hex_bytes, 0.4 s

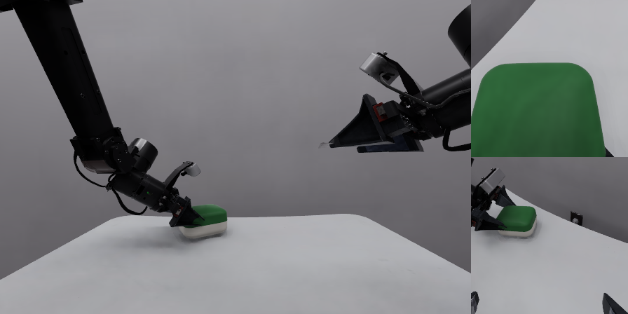R 182 -3 334, -59 38 71, 79 9 61, 88. L -94 156 496, 74 56 37, 45 0 -89, 77. Camera 195, 0 4 100, 100 1 0

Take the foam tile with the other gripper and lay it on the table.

86F7C88C395C78371F0008FE84476A7B080E8553BE
